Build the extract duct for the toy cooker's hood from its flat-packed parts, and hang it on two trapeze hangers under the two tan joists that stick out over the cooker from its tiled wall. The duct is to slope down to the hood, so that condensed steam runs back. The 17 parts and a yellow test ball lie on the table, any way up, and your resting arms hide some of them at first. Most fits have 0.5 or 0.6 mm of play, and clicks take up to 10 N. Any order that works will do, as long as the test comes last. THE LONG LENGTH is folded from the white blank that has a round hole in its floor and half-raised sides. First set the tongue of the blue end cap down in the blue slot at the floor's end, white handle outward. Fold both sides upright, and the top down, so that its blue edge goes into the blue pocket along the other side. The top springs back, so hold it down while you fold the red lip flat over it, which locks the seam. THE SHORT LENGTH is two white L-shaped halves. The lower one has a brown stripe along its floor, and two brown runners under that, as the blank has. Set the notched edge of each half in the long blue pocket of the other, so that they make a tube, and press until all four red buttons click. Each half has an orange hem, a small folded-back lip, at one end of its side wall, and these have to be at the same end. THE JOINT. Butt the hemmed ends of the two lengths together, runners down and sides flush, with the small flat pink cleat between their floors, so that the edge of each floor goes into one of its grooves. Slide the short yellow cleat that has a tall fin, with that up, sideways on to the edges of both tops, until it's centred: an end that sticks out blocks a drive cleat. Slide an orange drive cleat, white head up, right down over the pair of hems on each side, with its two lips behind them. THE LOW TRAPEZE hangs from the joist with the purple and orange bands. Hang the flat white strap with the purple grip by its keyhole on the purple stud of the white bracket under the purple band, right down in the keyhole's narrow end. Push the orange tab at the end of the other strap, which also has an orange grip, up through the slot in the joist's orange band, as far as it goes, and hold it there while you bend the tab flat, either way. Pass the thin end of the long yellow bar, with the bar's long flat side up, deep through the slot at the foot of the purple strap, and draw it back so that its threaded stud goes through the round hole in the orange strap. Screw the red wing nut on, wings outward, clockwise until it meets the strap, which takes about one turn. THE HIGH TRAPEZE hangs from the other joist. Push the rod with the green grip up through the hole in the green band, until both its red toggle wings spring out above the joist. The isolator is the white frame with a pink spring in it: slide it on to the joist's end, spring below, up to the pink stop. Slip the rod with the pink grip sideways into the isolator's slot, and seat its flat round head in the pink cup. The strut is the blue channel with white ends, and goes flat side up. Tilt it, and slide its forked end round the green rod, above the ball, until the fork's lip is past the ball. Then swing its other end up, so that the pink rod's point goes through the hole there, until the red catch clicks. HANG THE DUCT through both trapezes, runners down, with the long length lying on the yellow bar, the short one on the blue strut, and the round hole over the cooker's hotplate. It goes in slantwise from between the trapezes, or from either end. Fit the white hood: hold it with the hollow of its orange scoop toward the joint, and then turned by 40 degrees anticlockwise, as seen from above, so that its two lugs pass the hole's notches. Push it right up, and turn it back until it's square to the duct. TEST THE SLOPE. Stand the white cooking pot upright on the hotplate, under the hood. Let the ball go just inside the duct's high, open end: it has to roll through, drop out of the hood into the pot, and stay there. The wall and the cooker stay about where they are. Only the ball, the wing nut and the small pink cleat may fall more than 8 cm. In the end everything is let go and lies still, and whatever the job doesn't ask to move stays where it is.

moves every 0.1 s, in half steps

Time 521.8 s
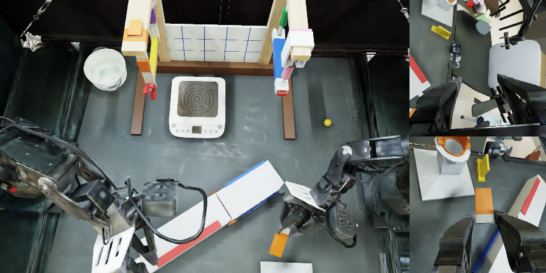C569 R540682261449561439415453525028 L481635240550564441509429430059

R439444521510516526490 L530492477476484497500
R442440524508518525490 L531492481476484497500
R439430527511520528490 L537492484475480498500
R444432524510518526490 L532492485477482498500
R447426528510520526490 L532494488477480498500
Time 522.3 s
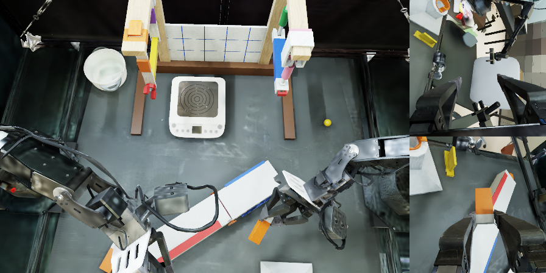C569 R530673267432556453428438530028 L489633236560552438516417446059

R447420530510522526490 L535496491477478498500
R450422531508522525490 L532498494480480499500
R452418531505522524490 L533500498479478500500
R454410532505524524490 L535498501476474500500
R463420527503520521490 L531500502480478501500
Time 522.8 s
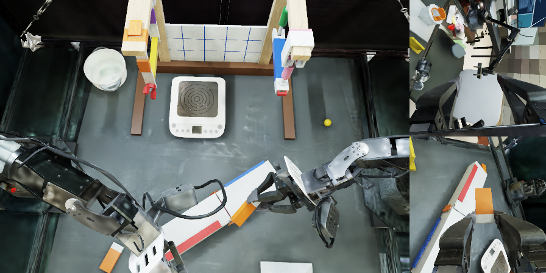C569 R521661274418549469443426535028 L497633234570541442524410465059

R467418529501522520490 L531504505480478501500
R468412533501524520490 L533506508479474500500
R472418529500520518490 L525504507482478500500
R477418531497524518490 L523506512483478502500
R476410537496528520490 L526510515483476502500
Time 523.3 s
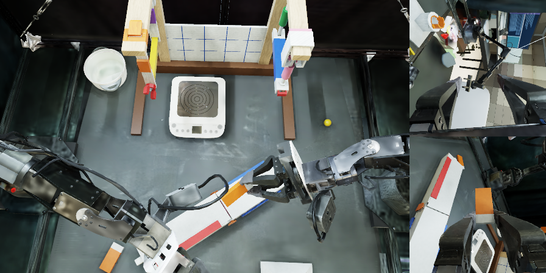C569 R517649282410541485456420541028 L504634236579534450530406483059

R479410534497526518490 L524512516484476503500
R485408537493530517490 L523512517483474502500
R490404540489532515490 L524518522483470502500
R492412536491528514490 L520516520486474502500
R499414538487530509490 L519520525484472503500
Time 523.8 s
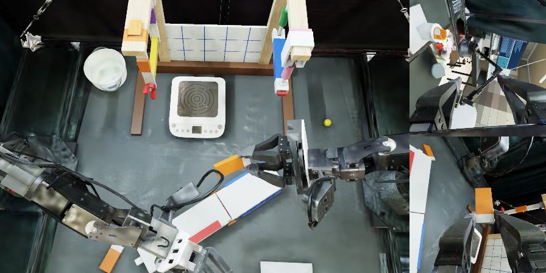C569 R515636291406535505473418549028 L510637239588530463533406502059

R505410546480536507490 L520526533483466504500
R511414543470540505490 L520530538481460503500
R514422538469538503490 L516536539481460503500
R518434530469536501490 L511540543484460503500
R519444525466534498490 L508540549486458502500
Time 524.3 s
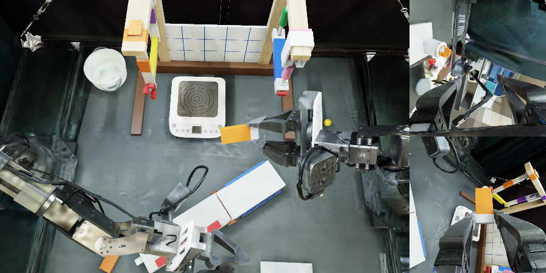C569 R518626300411540524486427567028 L515644246594529483532408524059

R519454515466530495490 L501544550489456502500
R516460510465528493490 L495546549489456502500
R514470501464526492490 L486546552490456501500
R512480495461524489490 L481546554493456501500
R508486488463522487490 L472548553494456500500
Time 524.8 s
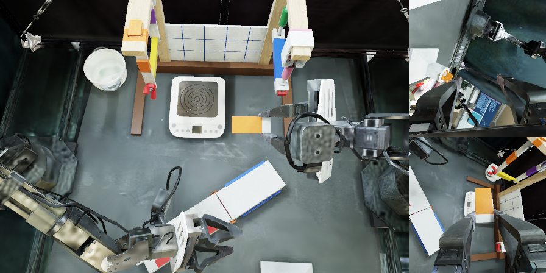C569 R523624302425558531496450586028 L514656257594530517521412543059

R507492486463522485490 L468544554494456500500
R504492483463520485490 L461542553499456498500
R503498479463520485490 L455540552500456497500
R499500480463522485490 L448538550503454495500
R497500479464522483490 L443534550505454493500
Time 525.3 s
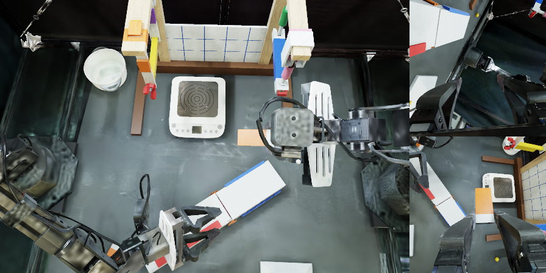C569 R525628298439576524503472596028 L506665267585530544504413549059

R493502480466522482490 L458518534505472496500
R492502478466522482490 L478504517504488499500
R489506478467522481490 L492498509
R487508476467522481490 L495498510
R484508479469522482490 L497494508
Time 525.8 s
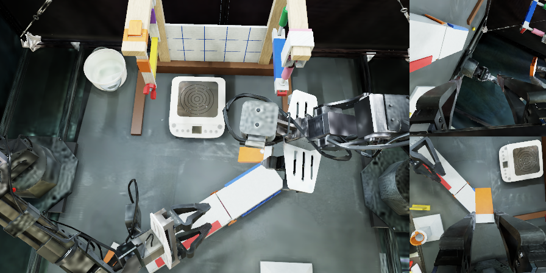C569 R525635292461592510517497599028 L502668270579528555497412548059

R481510482470524481490 L497494505
R479512482472526480490 L497494505
R476514484473524478490 L498496504
R475516487473524478490 L498492501
R474518491473526478490 L500492503
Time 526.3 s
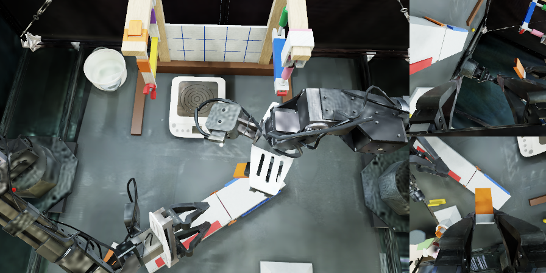C569 R522643287482598495536512593028 L501668270579527555497412548059

R472520495476528478490 L500494500
R470522497477528477490
R470526499479528476490
R472528501479528476490
R471532507480528477490
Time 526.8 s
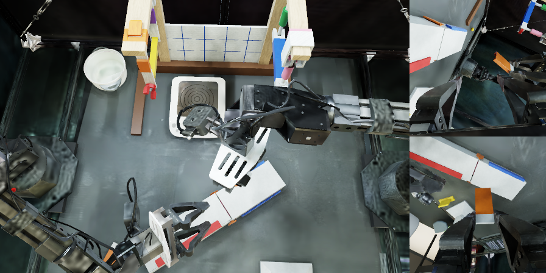C569 R517654286504598480557515581028 L501667271579527555497412548059

R470532508483528478490
R471536512485530476490
R472540514485530476490
R473542518485530476490
R473542521486530475490
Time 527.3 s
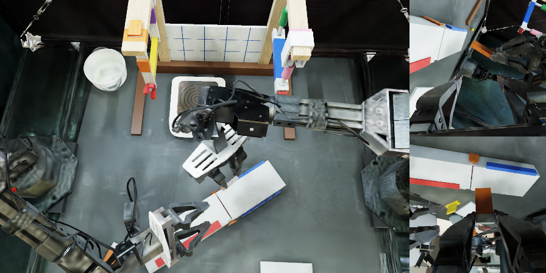C569 R513668287521591465576507564028 L501667271579527555497412547059

R479518516491520487490
R478514514493514492490
R475514511495514494490
R476518513496514493490
R481504514499512498490
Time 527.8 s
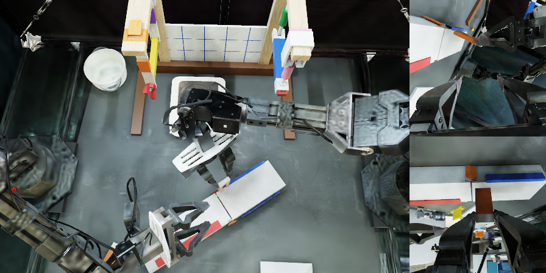C569 R510678289529586458583499555028 L501667271579527555497412547059

R479494510500506503490
R474490507501504507490
R476490505501502507490
R477488504501502507490
R477486504501502507490
